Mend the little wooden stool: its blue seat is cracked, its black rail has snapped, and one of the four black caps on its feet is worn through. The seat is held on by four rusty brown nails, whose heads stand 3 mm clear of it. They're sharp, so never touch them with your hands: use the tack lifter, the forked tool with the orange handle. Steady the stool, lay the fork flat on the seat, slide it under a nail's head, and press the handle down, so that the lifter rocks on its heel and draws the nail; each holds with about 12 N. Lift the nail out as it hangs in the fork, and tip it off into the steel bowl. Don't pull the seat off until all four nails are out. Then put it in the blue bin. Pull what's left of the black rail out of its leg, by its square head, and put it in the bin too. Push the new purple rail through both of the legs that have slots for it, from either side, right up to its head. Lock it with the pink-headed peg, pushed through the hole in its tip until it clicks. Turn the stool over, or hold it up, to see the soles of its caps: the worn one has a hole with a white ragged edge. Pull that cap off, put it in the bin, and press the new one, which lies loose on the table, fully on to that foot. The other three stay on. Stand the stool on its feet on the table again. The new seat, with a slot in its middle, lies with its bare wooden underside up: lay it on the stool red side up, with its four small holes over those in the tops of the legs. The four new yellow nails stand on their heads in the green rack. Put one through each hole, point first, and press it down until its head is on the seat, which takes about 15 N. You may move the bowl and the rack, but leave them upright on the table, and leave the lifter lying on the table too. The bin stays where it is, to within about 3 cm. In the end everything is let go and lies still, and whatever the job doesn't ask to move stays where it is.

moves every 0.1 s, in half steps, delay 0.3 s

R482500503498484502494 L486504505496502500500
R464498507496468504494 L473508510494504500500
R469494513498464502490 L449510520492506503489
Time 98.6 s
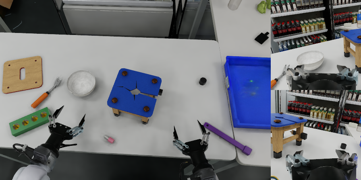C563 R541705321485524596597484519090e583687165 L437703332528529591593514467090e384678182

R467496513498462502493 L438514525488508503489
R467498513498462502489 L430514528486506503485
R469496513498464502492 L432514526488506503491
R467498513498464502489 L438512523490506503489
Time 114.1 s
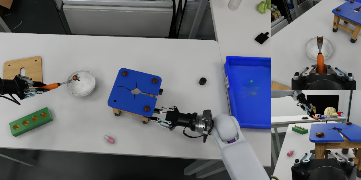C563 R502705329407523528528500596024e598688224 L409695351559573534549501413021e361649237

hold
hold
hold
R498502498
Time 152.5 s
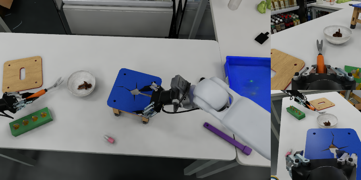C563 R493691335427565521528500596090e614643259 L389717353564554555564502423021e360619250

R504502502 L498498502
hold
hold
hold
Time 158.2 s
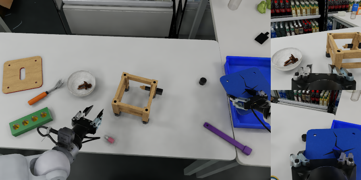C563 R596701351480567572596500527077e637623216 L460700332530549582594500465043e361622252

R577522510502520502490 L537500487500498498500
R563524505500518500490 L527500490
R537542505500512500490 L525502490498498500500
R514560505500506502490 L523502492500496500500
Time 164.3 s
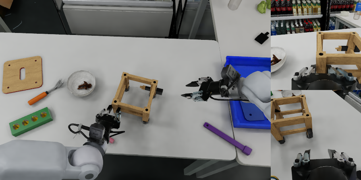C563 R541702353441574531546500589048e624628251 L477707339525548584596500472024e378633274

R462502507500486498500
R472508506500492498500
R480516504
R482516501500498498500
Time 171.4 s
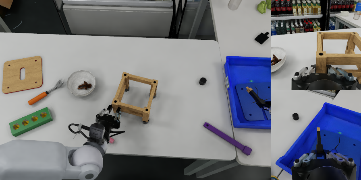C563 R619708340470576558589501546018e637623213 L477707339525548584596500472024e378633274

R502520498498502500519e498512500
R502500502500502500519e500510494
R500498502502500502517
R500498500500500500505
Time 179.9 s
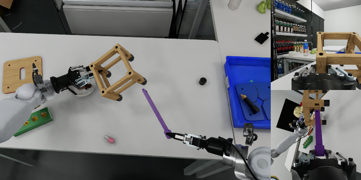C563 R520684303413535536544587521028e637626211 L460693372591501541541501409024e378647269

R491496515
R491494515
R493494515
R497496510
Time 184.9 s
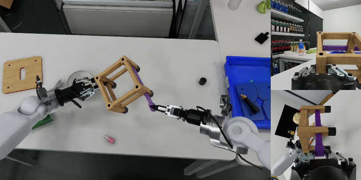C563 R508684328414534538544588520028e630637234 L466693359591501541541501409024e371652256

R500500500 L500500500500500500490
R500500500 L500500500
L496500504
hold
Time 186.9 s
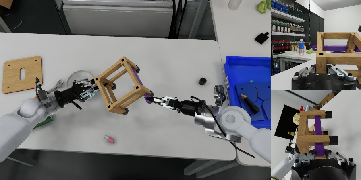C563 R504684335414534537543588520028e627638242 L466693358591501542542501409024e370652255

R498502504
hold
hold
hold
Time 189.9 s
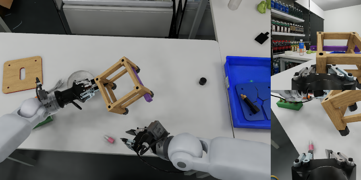C563 R481711307440572534559512580033e612635264 L466693358591501542542501409024e370652255

R492512497
R490518501
R488518503502498498500
R492514503e480484520
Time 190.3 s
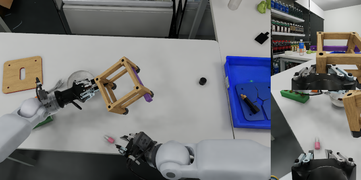C563 R477715303444575535555502583031e605633271 L466693358591501542542501409024e370652255

R492514503e480480520
R494512504
R494514504
R494510502500500498500
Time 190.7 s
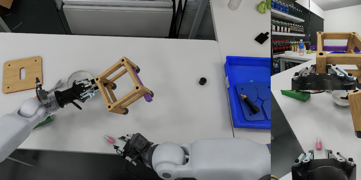C563 R474718303445575535554501584031e602633274 L466693358591501542542501409024e370652255

R498506500e491492509
Re494490504
hold
hold
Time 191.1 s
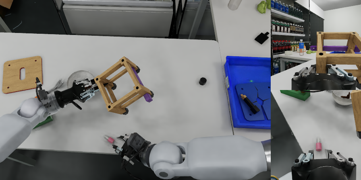C563 R473720304445576535554500584031e600632276 L466693358591501542542501409024e370652255

hold
R490512505 L497490492491506511490
R483524509 L493480487484514519490
R481530510500502500500 L493462485484518521490
R481530512500504500500 L497464484482518524490
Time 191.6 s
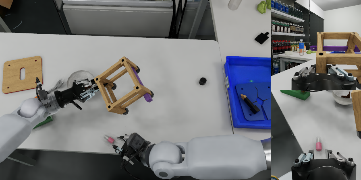C563 R473720304446576535554500584031e598631277 L466694357591504541541500409024e370651255

R489518507500502500469 L499466482480516524490
R496506502500502500469 L497464484482516522490
R500500502500500500480 L497464482482518522490
R500500500500500500484 L495466484482516524490
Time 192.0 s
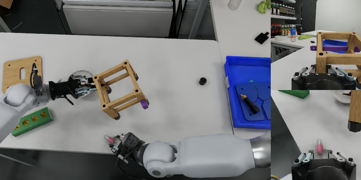C563 R469725306446576536555500583026e594634279 L463689354593524528531492405024e367643255

R500500500500500500484 L495466488482516524490
R500500500500500500484e496488504 L497468486480516522490
R502478500e502478504 L498478494489508511490
R506456500 L500490502
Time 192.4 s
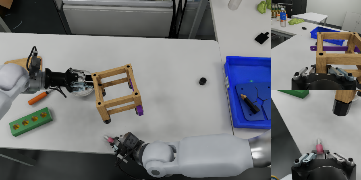C563 R469726307446576536556500583017e594635279 L462683350589543512522483404024e367636258

R530454502510498505490
R556464501519494509490
R570480492515494507490
R561476511515494507490
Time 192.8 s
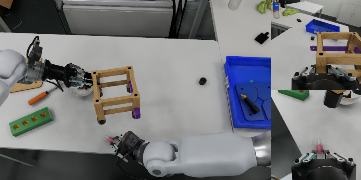C563 R470720307445575537555499583017e596631278 L461679349586550505518478404024e368633262

R555472530519494509490
R551474538519496507490e550490452
R546476542514494505490e541492459
R538472553515494507490
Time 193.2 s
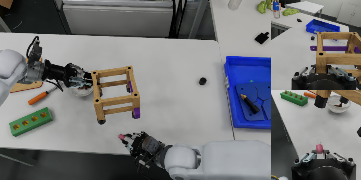C563 R482714309439566543551491585017e609627270 L461679349586550505518478404024e368633262

R541468565517494507490
R529482542510496503490
R531482542510494497490
R532474546510488497490
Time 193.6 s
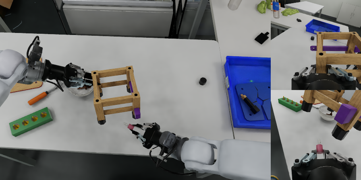C563 R490709317434558547547483587018e616624262 L461679349586550505518478404024e368633262

R543468565514490497490
R530480546510494497490
R529482542506492496490
R532476548507486493490e505490492
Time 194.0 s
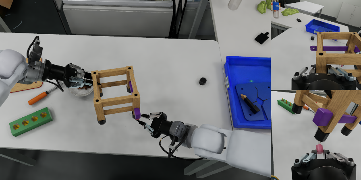C563 R496704326431555546541477588018e619620259 L461679349586550505518478404024e368633262

R544466567511486491490e505488494
R528474546508492495490
R528474546510492495490
R532472548509486493490
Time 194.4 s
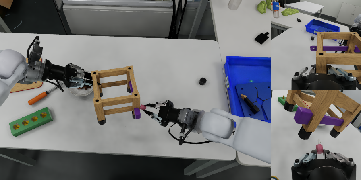C563 R502701335429556543531470590018e620617258 L461679349586550505518478404024e368633262

R541466565511486493490
R526476544508490495490
R526478544507490493490
R528472548509486493490
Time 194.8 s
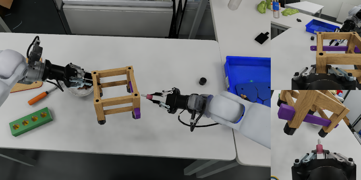C563 R508696344428557540522464591018e619615259 L461679349586550505518478404024e368633262

R539464565511486493490e487496515
R528476544508490495490e491502511
R512478547509488493490
R500482550513478489490
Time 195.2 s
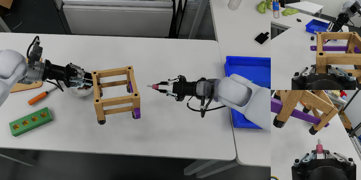C563 R514691352427558536511458590018e617612262 L461679349586550505518478404024e368633262

R474486544513480489490
R458500526509486493490
R450506504508488495490
R462508503506492496490
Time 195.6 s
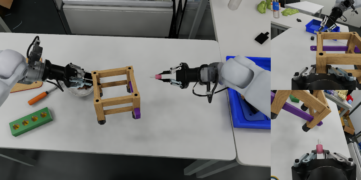C563 R516688360426560532499452588018e613612266 L461679349586550505518478404024e368633262

R468504501504494498490e485512513
R474502498e491512509
R478498498
R478496498
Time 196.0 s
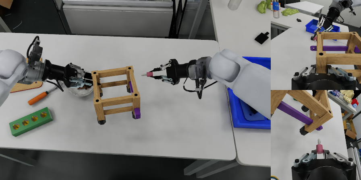C563 R507689364427561529489447584018e606612273 L461679349586550505518478404024e368633262

R480498496
R482498495
R482498495
R482496497500498500490
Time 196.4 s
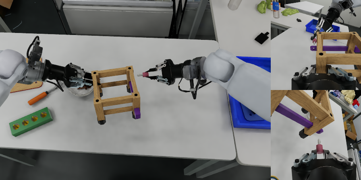C563 R503689363427561529489447584018e605613274 L461679349586550505518478404024e368633262

R488496497
R494496498
hold
hold
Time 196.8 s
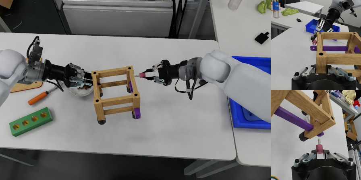C563 R501689363427562529488447584018e604613275 L461679349586550505518478404024e368633262

R494496500
R490496499502500500490
R486496497
R484498497
R484498497
R484498497
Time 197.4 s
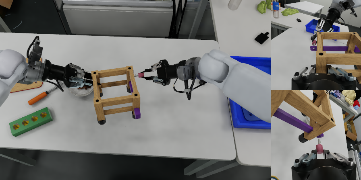C563 R499689363427562529488447584018e603613275 L461679349586550505518478404024e368633262

R484498497
R482498497
R486498497
R486498495
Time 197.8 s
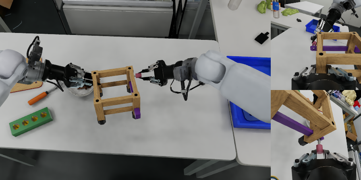C563 R497689362427562529488446584018e602613276 L461679349586550505518478404024e368633262

R486498497
R484498495
R479496494
R479496494
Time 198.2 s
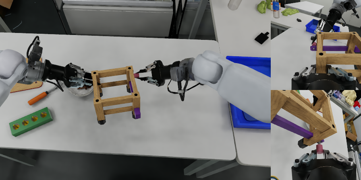C563 R495689362427562529488446584018e601612276 L461679349586550505518478404024e368633262

R482498495
R488498495
R494498497
R494498497
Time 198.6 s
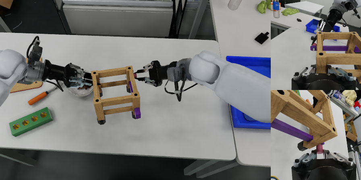C563 R492689362427562529488446584018e600612277 L461679349586550505518478404024e368633262

R494498497
R494498497
R494498497
R496498496
R496498496
R490498497
R486498495
R486498495
R487498493
R487498493 L504498498
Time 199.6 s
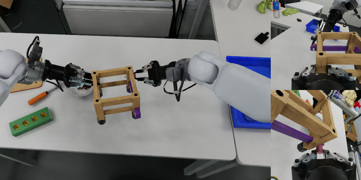C563 R491689362427562530488446584018e600612277 L461679349586550505518478404024e368633262

R489498493 L504498498
R489498493 L504498498
R489496493 L504498498
R489496493 L504498498
R489498493 L504498498
R498498494 L504498498
R504498496 L504498498
R504498496500498500514 L504498498
R502498498500498500512
R502498500500498500510
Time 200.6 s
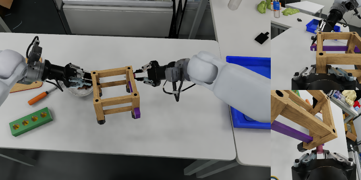C563 R491689362427562530489446584018e600612277 L461679349586550505518478404024e368633262

R504500502
R512492499 L496500502
R520486494 L496500502
R541480489499504508500 L480490502496496496490
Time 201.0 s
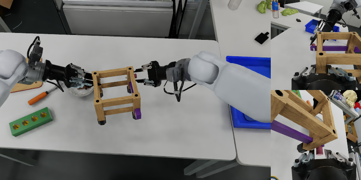C563 R491689361427562529488446583028e600612277 L462679349586550504518478404024e368633262

R555478480495508514500 L462478501489492493490
R568488478492512523500 L448468502483484485490
R564494473490512529500 L448462502478480480490
R572504472488514531506 L490476505478480480490
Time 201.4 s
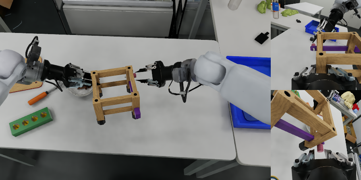C563 R496685359425559529491447584028e605612273 L460678348587548504518475405024e368633261

R568500472488514531506e555548435 L535488509478482482490
R566500477488516529507e549546436 L568498500481488484490
R564500475490514529500 L576500502483488483490
R543502482493508519500 L552500498487494489490
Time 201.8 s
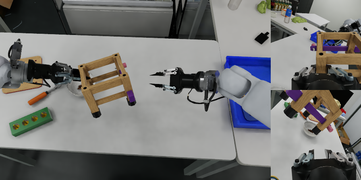C563 R509683354417545533509453588031e617617262 L455671351592537511527459413024e365633256

R547502484491510519500 L552500498489494491490
R557494479492512527500 L561498507487488487490
R576506474488516529505 L574500500485490485490
R570506472488514529505 L572500498485492485490
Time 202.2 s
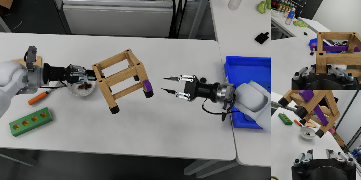C563 R519682350413532537524461589036e624624251 L467671352594529516530447421024e366637258

R570502472488514531506 L564498501485490485490e513508515
R570502474488514531500e520530444 L562498501485490487490e513506515
R574506474490514529505e517530442 L558502499487492489490
R574502474490516529500 L558500497489494489490
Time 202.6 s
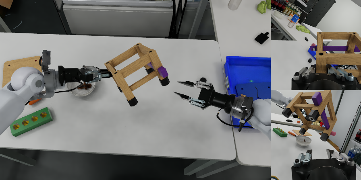C563 R532681345412515544540475588041e629628242 L480670354595521522531435430024e369641260

R572504474488516529500 L552500500489494489490
R570502472488514529500 L550496502491492489490
R529506492493508515500 L546496500491492491490
R493506511e496524496 L546496498491494491490
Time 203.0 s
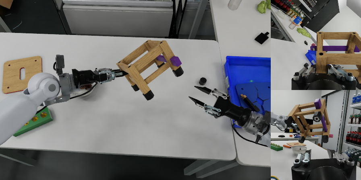C563 R546680340415498553553492585046e632632232 L490670356595516527530427439024e372644263

R471498518e492528505 L544494498491496491490
R473496518 L542496499491496491490
R475498518 L538496501493494491490
R477500516 L538498501493494491490
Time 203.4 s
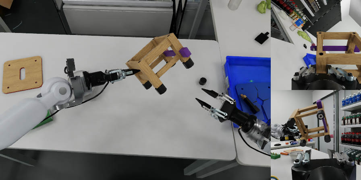C563 R550680339418493557557501582046e632635229 L499670357594512532529421446024e375647265

R479498516 L536498499493496493490
R481500516e493520507 L532496497495496492490
R489500511e494522498 L522494496
R495500508 L520496496498500496490
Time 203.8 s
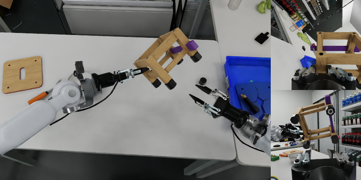C563 R544679342418493557557501582046e631637231 L506670358593509536526416453024e378651267

R493502509 L518496501496498496490
R491502509 L518496501
R495502506 L514496497498500498490
R500502504 L514494497498498496490
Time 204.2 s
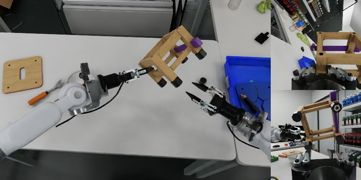C563 R542679345418492557557501582046e630640232 L510670359592507538525414456024e380653268

Re498514494 L516496499
Re497516492 L520496496498500496490
L514496497
L506498498
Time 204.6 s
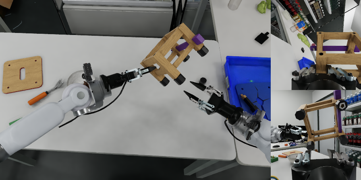C563 R540679345418493557557501582046e630641233 L512670359591506540525413458024e381654269

L504498498
L504496498
L502496498
hold
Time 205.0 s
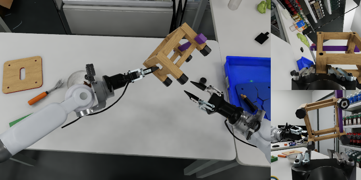C563 R541679346418493557557501582046e630642232 L514670359591506540524412459024e382654269

hold
hold
hold
hold
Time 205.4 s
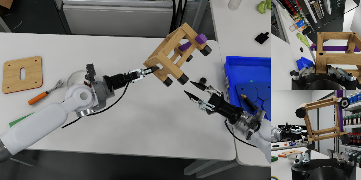C563 R541679345418493557557501582046e630642232 L515670359591506540523412459024e383655269

R508484505
R517468513
R534436523
R540420529502502502500
R545408532
R545412532
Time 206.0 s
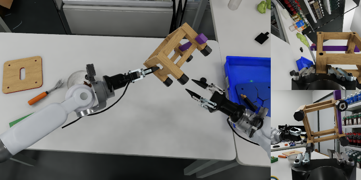C563 R542675347418493557557501582046e630641232 L515670359591505540523412459024e383655269

R545414532502504500500e505490490
R543416533e503494492
R516438527
R496456526
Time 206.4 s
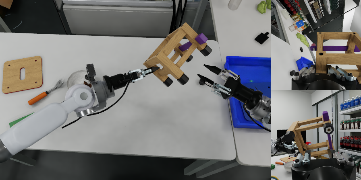C563 R550659353418493557557502582046e632637230 L515670359591505540523412459024e383655269

R476472524
R470476525
R481484514
R496492504502502502460
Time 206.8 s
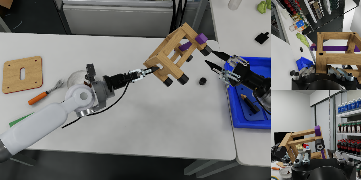C563 R553649358419493558558501581046e632636231 L515669359591505540523412459024e383655269

R502498502502502500460
R502498500500500500466
R500498498500500500472
R508502495500500500472
